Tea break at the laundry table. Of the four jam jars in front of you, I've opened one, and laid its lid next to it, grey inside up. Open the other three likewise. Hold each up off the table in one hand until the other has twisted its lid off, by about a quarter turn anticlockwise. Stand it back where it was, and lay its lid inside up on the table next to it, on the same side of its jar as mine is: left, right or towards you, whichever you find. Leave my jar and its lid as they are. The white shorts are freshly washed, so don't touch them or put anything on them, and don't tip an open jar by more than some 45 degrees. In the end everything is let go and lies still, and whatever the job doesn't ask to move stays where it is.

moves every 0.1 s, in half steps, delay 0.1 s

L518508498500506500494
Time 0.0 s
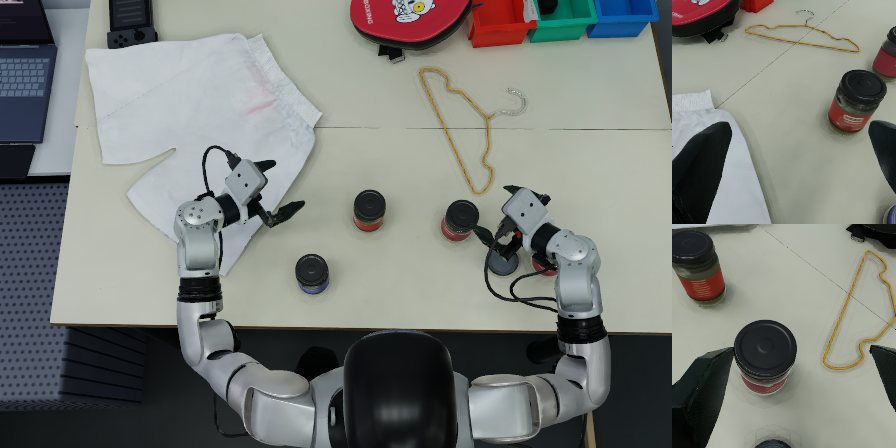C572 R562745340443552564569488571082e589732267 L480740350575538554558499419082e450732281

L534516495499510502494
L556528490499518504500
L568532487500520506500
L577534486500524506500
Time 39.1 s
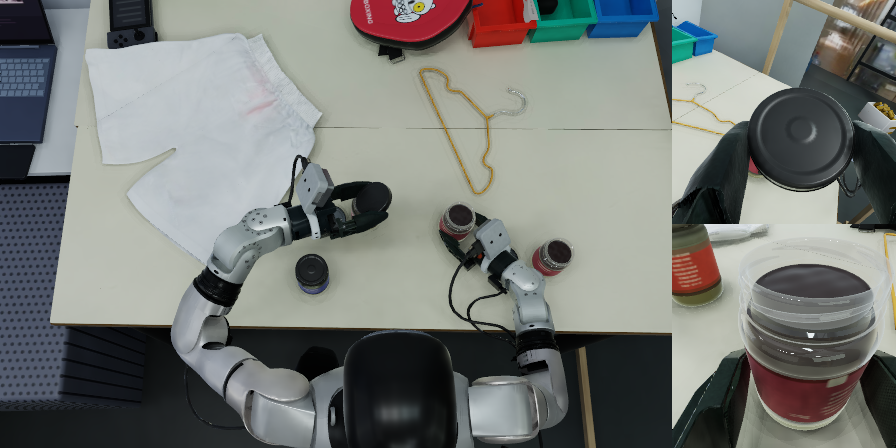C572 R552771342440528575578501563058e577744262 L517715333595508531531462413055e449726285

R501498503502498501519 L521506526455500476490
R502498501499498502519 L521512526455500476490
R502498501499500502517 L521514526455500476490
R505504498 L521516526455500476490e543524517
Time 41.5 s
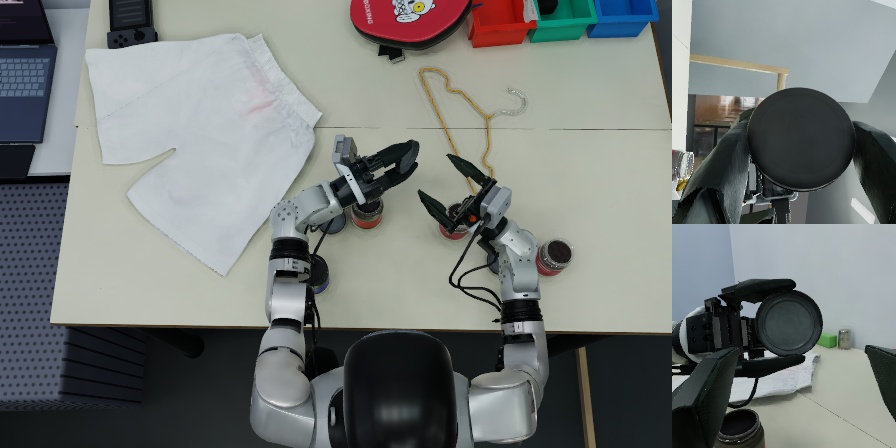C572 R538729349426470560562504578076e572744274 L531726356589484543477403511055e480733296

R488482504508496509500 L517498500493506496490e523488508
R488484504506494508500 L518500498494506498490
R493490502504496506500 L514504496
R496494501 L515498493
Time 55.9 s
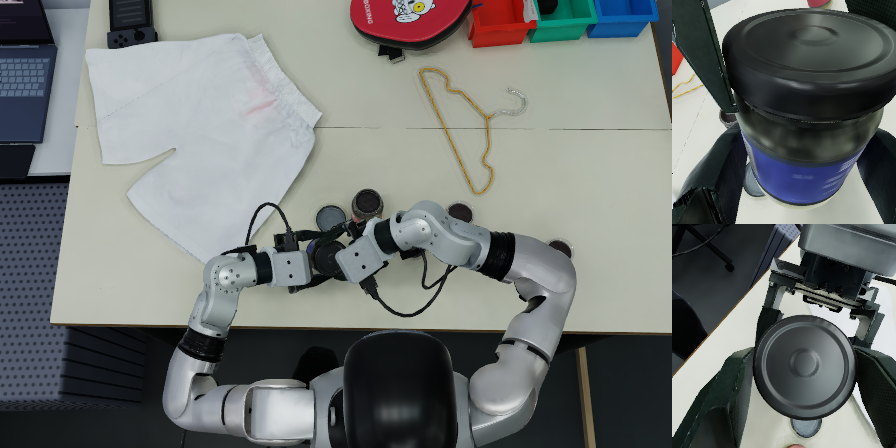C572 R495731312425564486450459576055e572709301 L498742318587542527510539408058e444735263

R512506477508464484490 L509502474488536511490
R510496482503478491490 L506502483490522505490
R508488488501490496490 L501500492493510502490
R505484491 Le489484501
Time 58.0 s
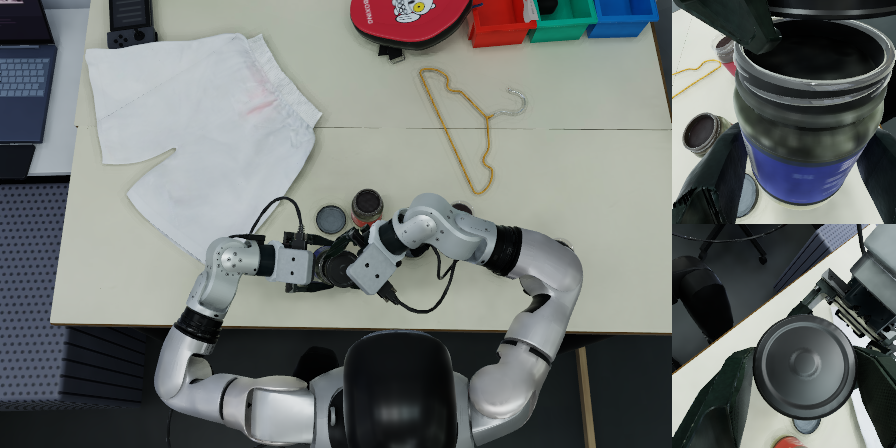C572 R499727306434571475434460563055e573704301 L500742314588548507490533406058e442730268

R525454515487502500490 L490520505488476485490
R518452517476504502490 L487524508486468480490
R504464514463508504490 L484526509484464478490
R492476512458510507490 L481528512484462478490
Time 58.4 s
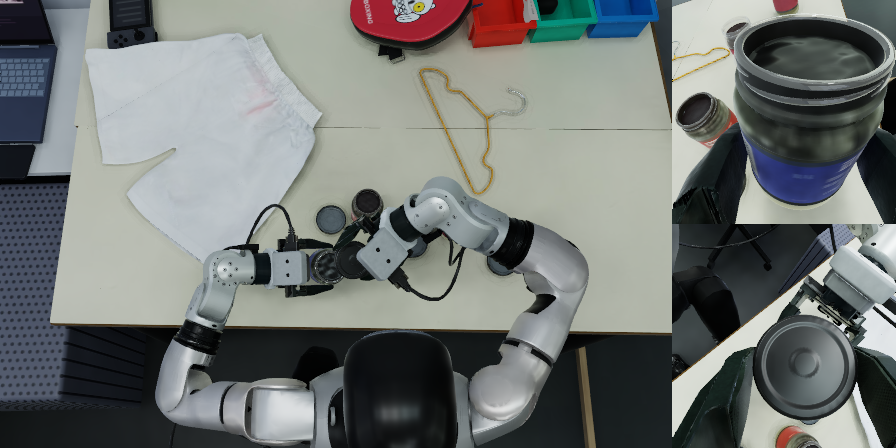C572 R503720309434569470434466567055e573702301 L498746314589542517506526404058e443732263

R487484513451512507490 L481528512482460477490
R487486514452514505490 L482528511482460477490
R487486514450514504490 L482528511482462477490
R487486514452512505490 L482530509482464477490
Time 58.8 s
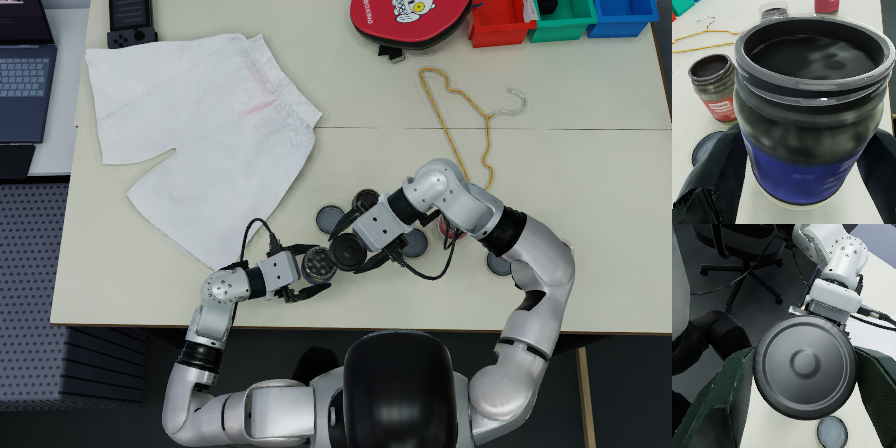C572 R501717310430557458440484578055e569703303 L495752316588533534532512406058e445736255

R485486514452512505490 L485550507487470483490
R487486514452512505490e481498506 L490568503489478488490
R490490509467508504490e490494503 L496554499496490494490
R490492509467508504490 L501556492
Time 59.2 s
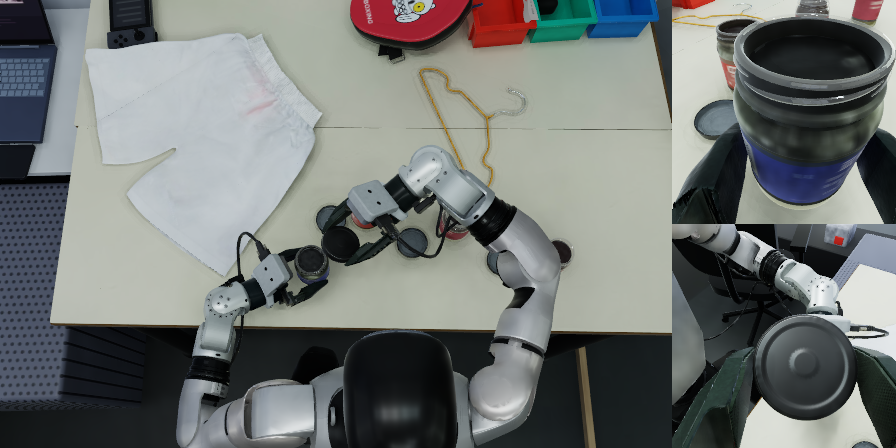C572 R498714313424541449447506584055e564704304 L491762319583527549550500414058e449741251

R487492508463508504490 L503558491
R485490512454510505490 L508550490
R487492513450512504490 L508532490
R487498514450512504490 L510512491
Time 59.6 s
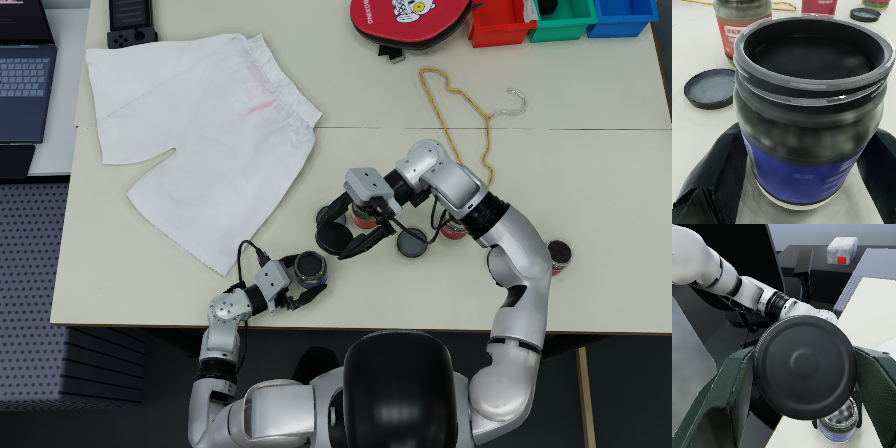C572 R496713314421528445450522584055e562705305 L491769319583527549551499414058e452743252

R485502512450512504490 L510504491
R485506514452512505490 L511500491502504501519
R487508514452512505490 L511500491502504501519
R486508516452512505490 L511500491500504500516
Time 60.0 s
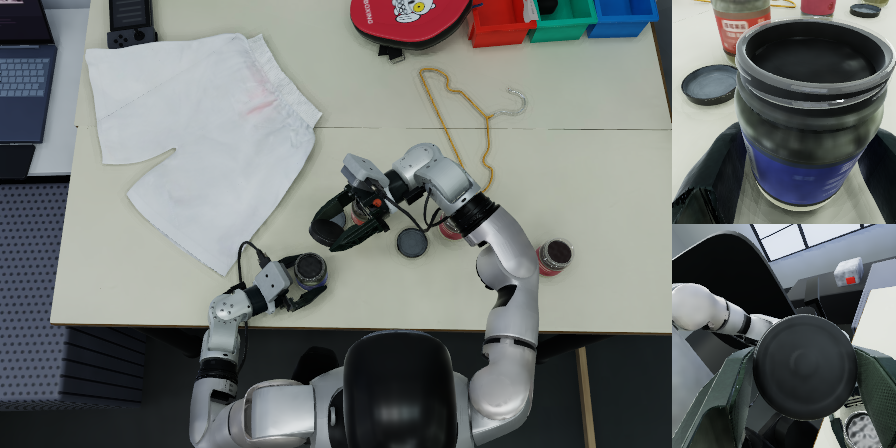C572 R493713317417510445455544577055e558708306 L491769319583527549551500414066e452743252

R485510514452510505490 L508506490
R485510514452510505490 L502480488
R485510514452510505490 L494456485
R487508513456510504490 L487428489501500498500
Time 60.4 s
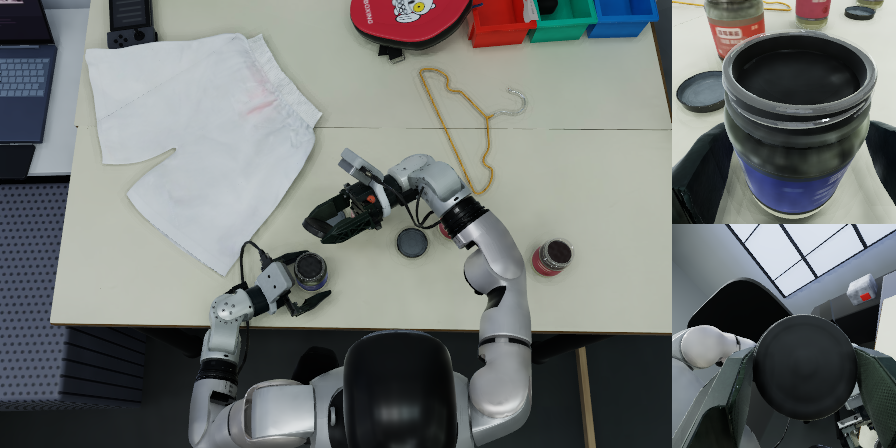C572 R490715319413492451457563565055e555712305 L492768318584528548549500413075e452743251

R488506511461508502490 L483416494504498495500
R490506509466508501490 L482414496504496495500
R488508511461508502490 L482414502515492488500
R486510510456510504490 L480414508525486481500
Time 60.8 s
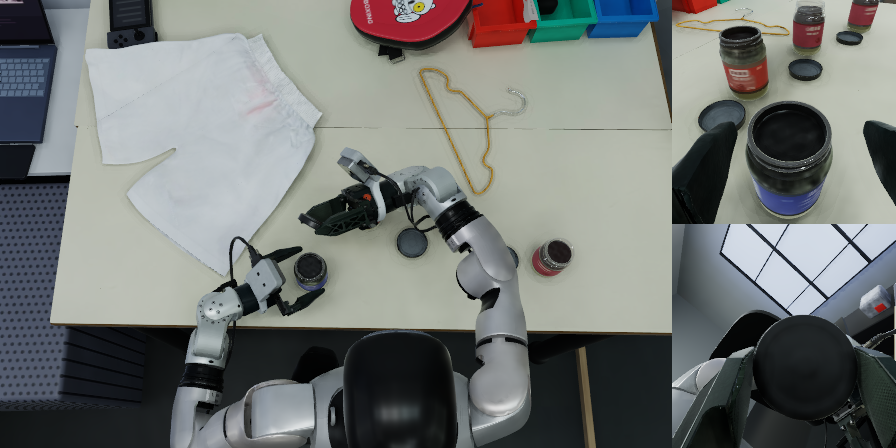C572 R488716322411480459460576551055e553716305 L489754316584525548550501413075e447738248

R483510511454510505490 L478414516536482474500
R483508511452508505490 L475414517538482475500
R482508511452508505490 L476416515540482476500
R484508509454508505490 L476424513536482476500
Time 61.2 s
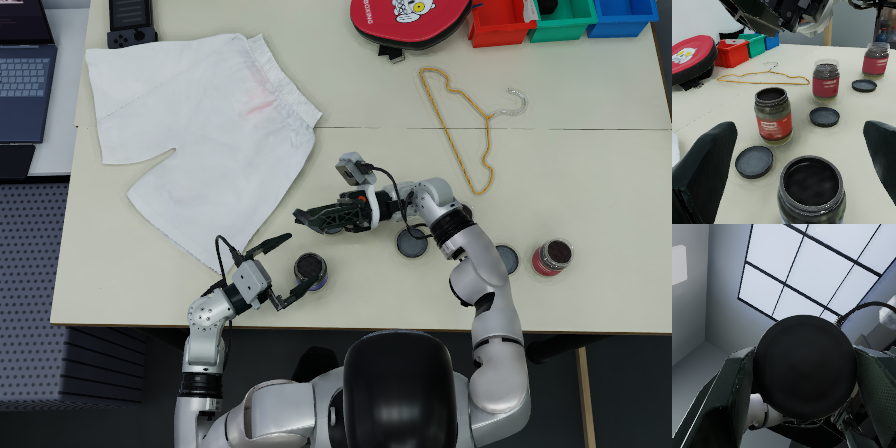C572 R486717324409468472460586531055e551720303 L486740319581503559558510419075e449739245

R490504505469506504490 L483446507525486483500
R490502503475504504490 L483456507522490486500
R489502501478502503490 L485458506519490488500
R488502498478500503490 L485460506519490488500
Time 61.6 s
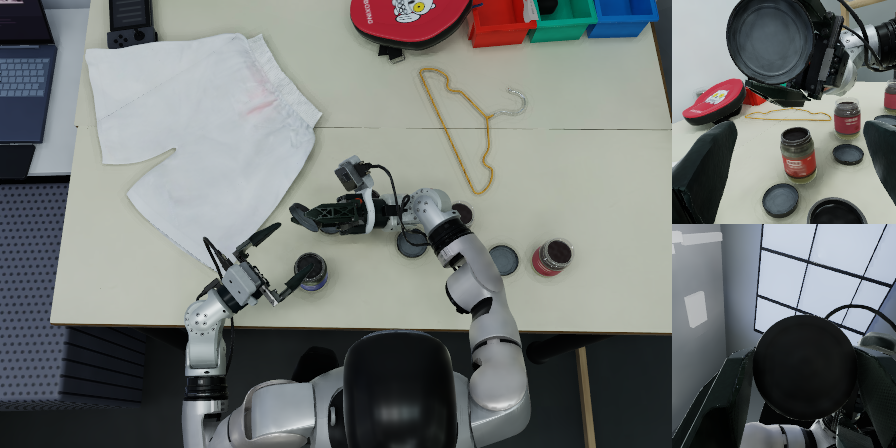C572 R484719326409461486459590514055e550725301 L483729321575483564566517427075e452742245

R490502499480500502490e484526486 L487468506515492488500
R492504497485500501490e484526486 L492474504513494492500
R494506498490500499490 L492478504511494493500
R496506499494500498490 L490482503508494494500
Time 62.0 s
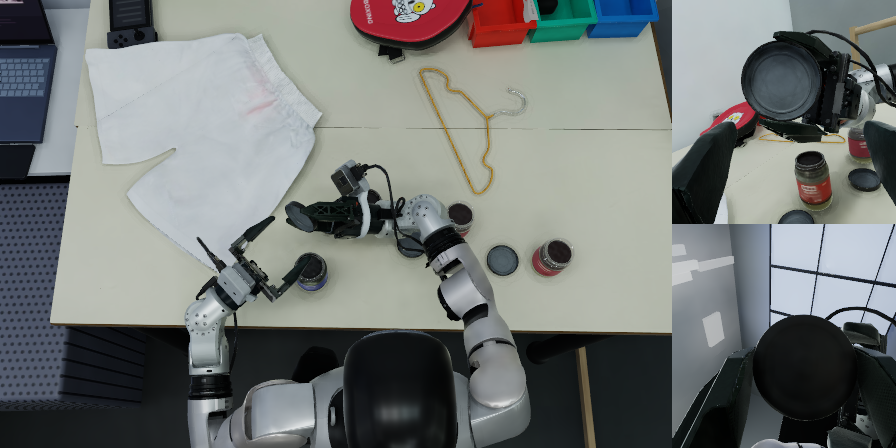C572 R483719328410458492458590505055e548728299 L482725321571474565570518431075e454743246

R494506494494498498490 L492482504508496494500
R492506493492498499490 L492480504508496494500
R492502493491498501490 L492482504508494494500
R492500491 L493488502506496496500
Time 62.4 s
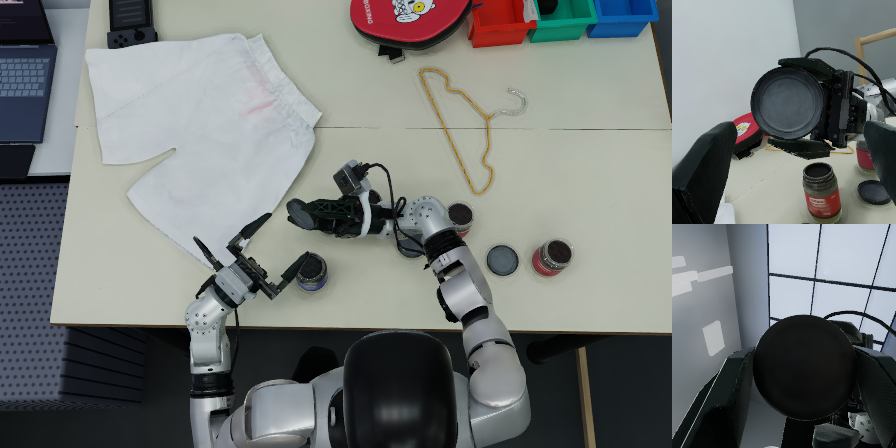C572 R483720328409458495458591502055e548729299 L482722322570469565571519433075e454744247

R495500490e490510492 L496494501
R495500490e490508492 L498496499
R493504489
R495506490502498494490
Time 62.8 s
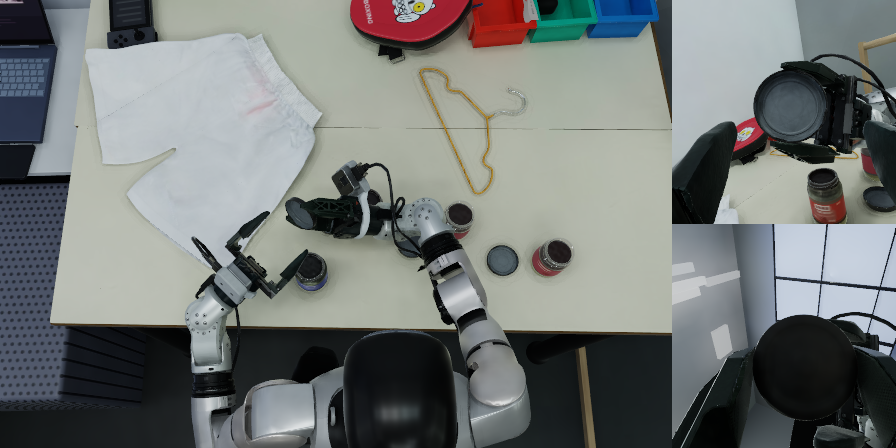C572 R483719328410456496456590500055e547730298 L481721322569467565572520434075e455744247

R495506490
R496498492
R497496497
hold
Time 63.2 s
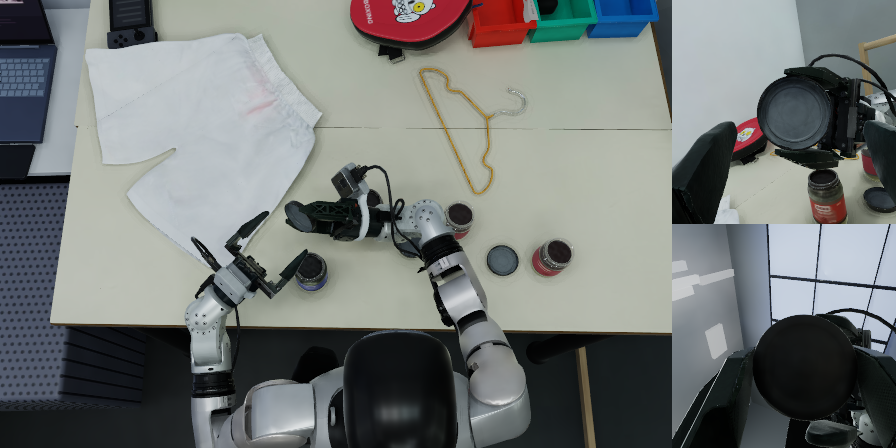C572 R482720327409458495458591500055e547731297 L481721322568467565572520434075e455744247

hold
hold
hold
L506498506
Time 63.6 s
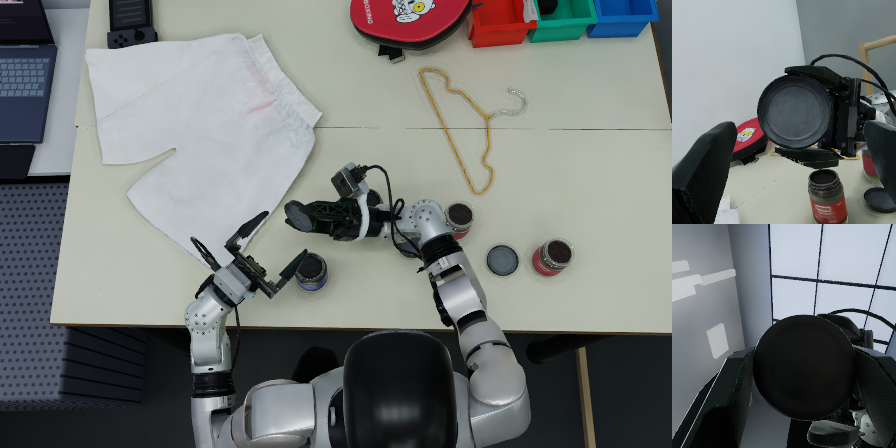C572 R482719327409458495458591500055e547731297 L481721322568467565573520434075e455745247

L512496515
L526494528
L538494536
L535498533
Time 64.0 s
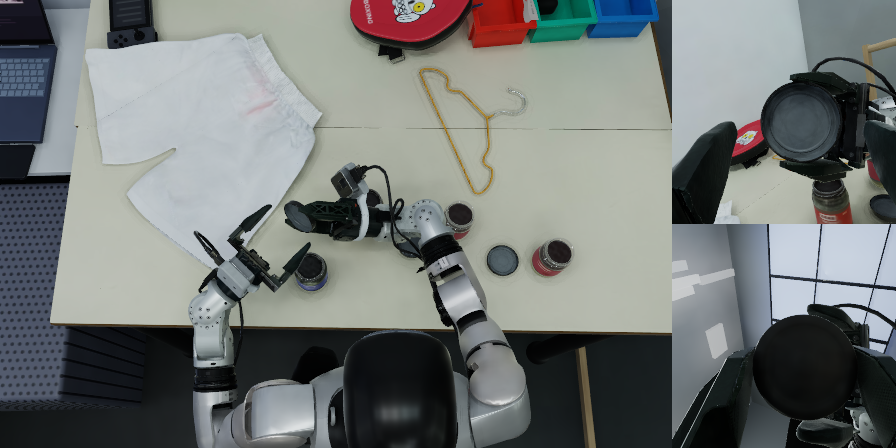C572 R482720327409458495458591500055e547731297 L483719325568466565573520435075e455745250

L530502525
L516504514497500501460
L510506508497500501460
L505504504497500501460
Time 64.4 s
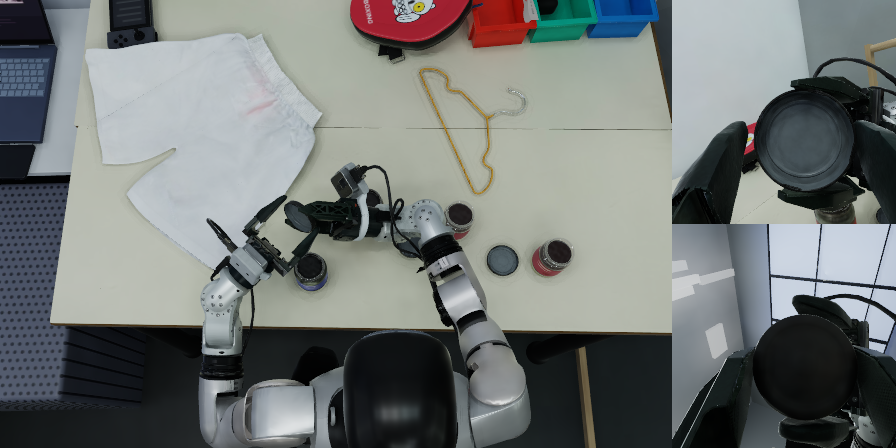C572 R482720327409458496458591500055e547731297 L487718329568466565573520434059e455746254

L502502505498500499460
L502502505498500499460
L501502504498500499460
R501498498499498502519 L501502504
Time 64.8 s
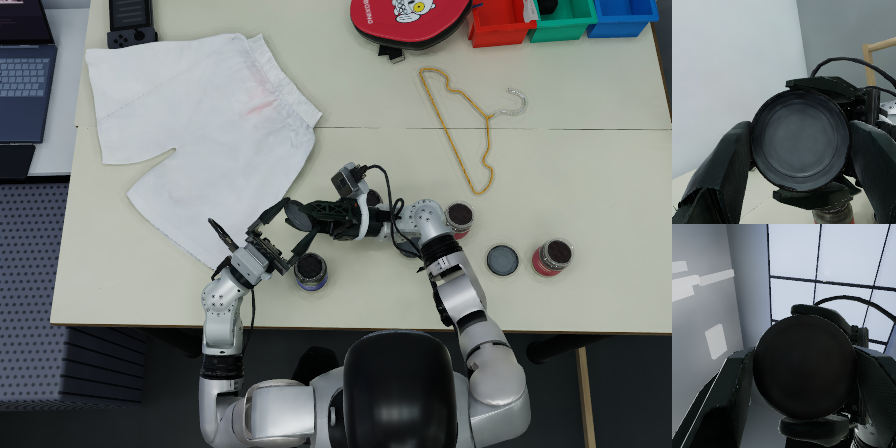C572 R482720328409459496458591501055e547731297 L487718329568466565572520434055e455746254

R501498498499498502519 L501502504
R499500497500498500516
L503500497
L501498496
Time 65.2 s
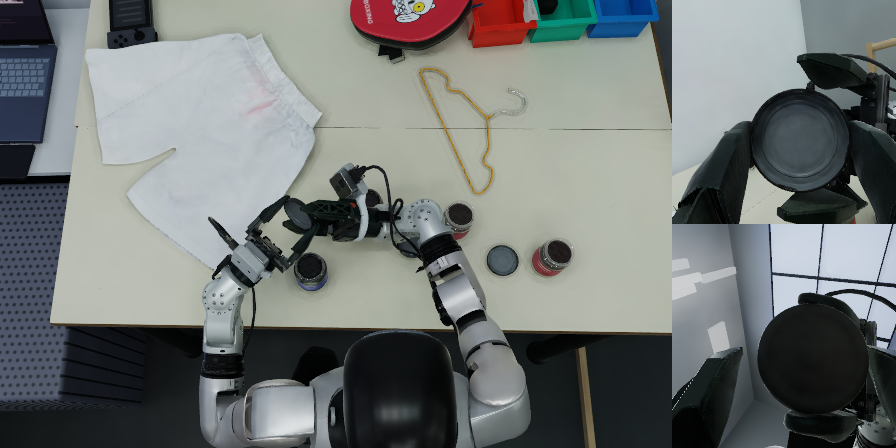C572 R482719327410458494458591500072e547731297 L487719330568467566573518434055e455746254

L501498496
hold
R518508510 L493498489499500502490
R536514519503502499500 L486500480499500504490
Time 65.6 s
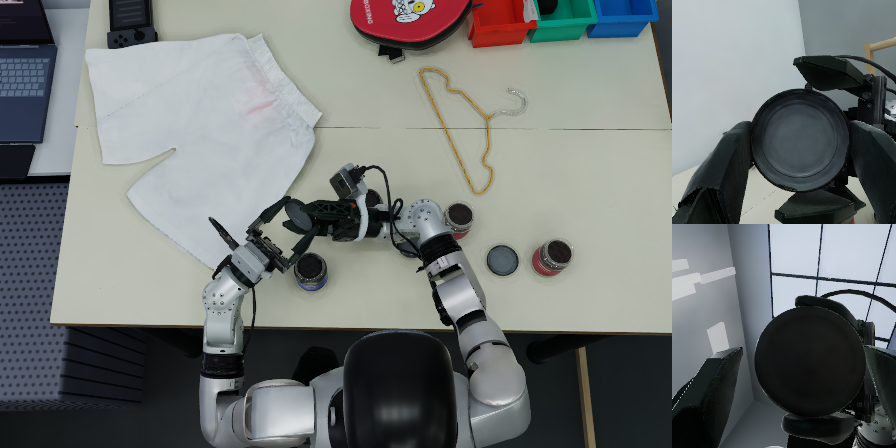C572 R482720327409458494458591500072e547731298 L487719329568467565573519434055e455746254

R533514515 L473514474488500511490
R517510506 L467528472482500517490
R504504499 L467546474473500523490
L469556479468498525490
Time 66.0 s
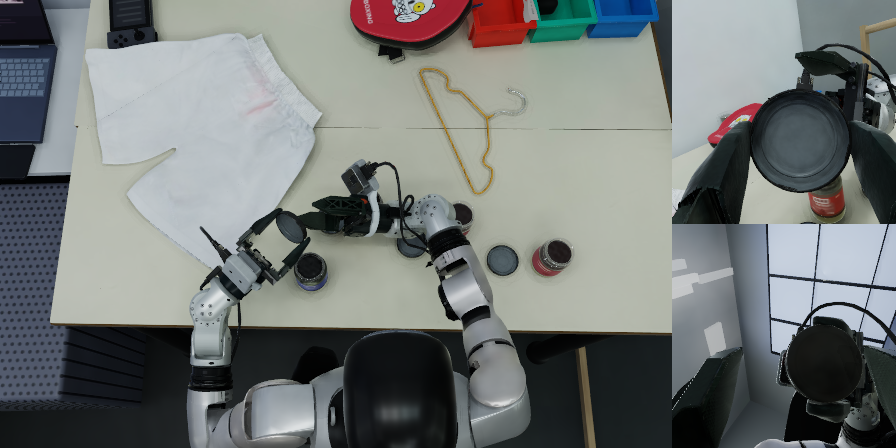C572 R486722329409459495459591501072e549729299 L483723325571478567571519432055e452743249

R521502505509502492500 L472564484465498528490
R539506509516506484500 L472566484465498528490
R554506508525508477500 L470568483465498528490
R556504504525510475500 L468570483464498530490
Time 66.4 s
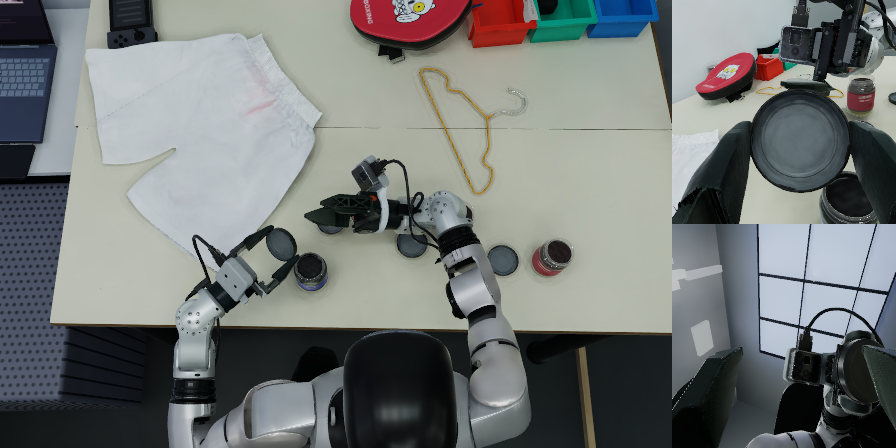C572 R491723331406466495466594508072e553728299 L479734322572504569568516428055e447737244

R559498506528510474500 L467572485462498531490
R558494503530510474500 L467574486462496531490
R558494505530510474500 L470574488462496531490
R558496505530512474500 L476576490462496529490
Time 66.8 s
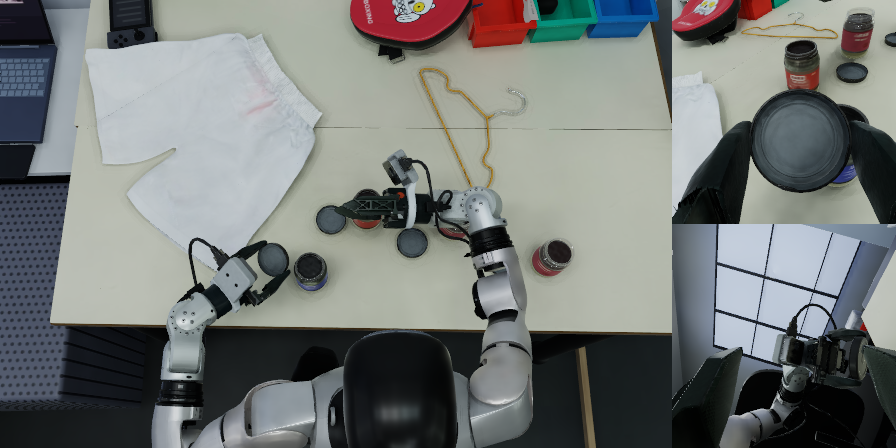C572 R501724332401485496485595526072e562728298 L475746319569531565564513425055e443731243

R558496505530512474500 L482578492462496531490
R559498506531512472500 L487576495462496531490
R559496506531512472500 L489576496462498531490
R561502508531512471500 L491576495460498531490
